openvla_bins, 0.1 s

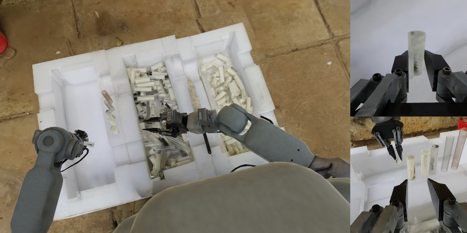R -101 31 931, -94 6 32, 3 -96 27, 26. L -335 101 1013, -5 9 99, 26 -96 10, 19. Camera 1185, 0 -27 -96

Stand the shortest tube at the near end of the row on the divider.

128 128 128 128 128 128 66 129 126 124 132 125 152 0
